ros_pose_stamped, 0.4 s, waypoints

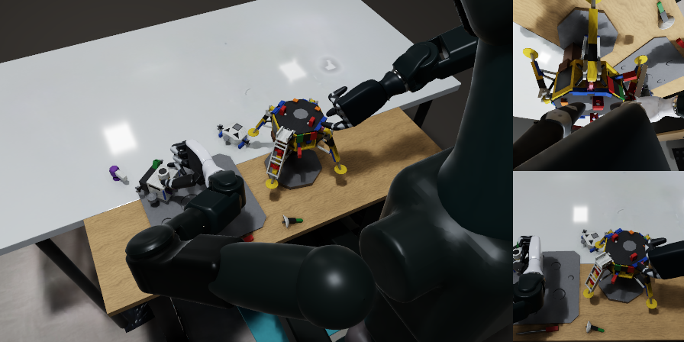R 410 -72 227, 49 44 -75, -64 77 4, 29, tips -30 56 214, -22 101 208, -28 67 143, -46 80 131, -69 89 130. L 543 289 87, 57 66 -49, 77 -64 4, 41, tips 5 61 219, 0 122 214, 16 73 153, 34 84 140, 58 94 142. Camera -140 383 901, 56 -28 -78, -45 -89 0
right_pose: {position: {x: 0.4100, y: -0.0721, z: 0.2274}, orientation: {x: -0.311, y: 0.883, z: 0.137, w: 0.323}}
right_gripper: {position: 0.0290}
right_thumb: {thumb_x: -0.0297, thumb_y: 0.0565, thumb_z: 0.2144}
right_index: {index_x: -0.0220, index_y: 0.1014, index_z: 0.2076}
right_middle: {middle_x: -0.0279, middle_y: 0.0667, middle_z: 0.1430}
right_ring: {ring_x: -0.0458, ring_y: 0.0801, ring_z: 0.1310}
right_little: {little_x: -0.0692, little_y: 0.0894, little_z: 0.1297}
left_pose: {position: {x: 0.5431, y: 0.2889, z: 0.0873}, orientation: {x: -0.777, y: -0.376, z: -0.465, w: 0.197}}
left_gripper: {position: 0.0412}
left_thumb: {thumb_x: 0.0055, thumb_y: 0.0614, thumb_z: 0.2190}
left_index: {index_x: 0.0003, index_y: 0.1218, index_z: 0.2141}
left_middle: {middle_x: 0.0157, middle_y: 0.0733, middle_z: 0.1527}
left_ring: {ring_x: 0.0342, ring_y: 0.0840, ring_z: 0.1403}
left_little: {little_x: 0.0582, little_y: 0.0943, little_z: 0.1422}

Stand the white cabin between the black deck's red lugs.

right_pose: {position: {x: 0.4102, y: -0.0722, z: 0.2274}, orientation: {x: -0.309, y: 0.884, z: 0.137, w: 0.322}}
right_gripper: {position: 0.0364}
right_thumb: {thumb_x: -0.0298, thumb_y: 0.0568, thumb_z: 0.2143}
right_index: {index_x: -0.0221, index_y: 0.1005, index_z: 0.2073}
left_pose: {position: {x: 0.5468, y: 0.2953, z: 0.0839}, orientation: {x: -0.779, y: -0.376, z: -0.463, w: 0.196}}
left_gripper: {position: 0.0408}
left_thumb: {thumb_x: 0.0056, thumb_y: 0.0618, thumb_z: 0.2190}
left_index: {index_x: 0.0005, index_y: 0.1209, index_z: 0.2141}
left_middle: {middle_x: 0.0157, middle_y: 0.0733, middle_z: 0.1526}
